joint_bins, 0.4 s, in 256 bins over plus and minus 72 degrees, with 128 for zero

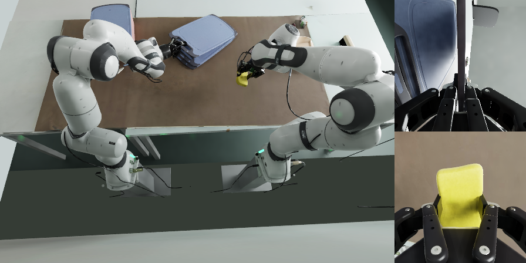R joints 23 -25 -11 -158 24 140 6, 375 -256 102, 6 37 -93, -14 -92 -37, 51. L joints -19 19 -7 -124 -136 130 67, 609 47 99, 56 -81 -19, 11 -15 98, 8. Camera -289 23 1041, 36 -2 -93, -4 -100 1

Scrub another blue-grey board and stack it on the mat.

128 128 128 128 128 128 127 33 128 130 128 127 128 128 129 1
